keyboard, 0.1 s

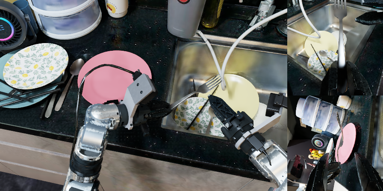R 161 480 303, -50 8 86, 39 91 14, 40. L 57 516 310, 89 31 33, 35 0 -94, 14. Camera 618, 0 83 56, 100 0 0

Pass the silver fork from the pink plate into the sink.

R> a3 f1 w6 x1 L> x14
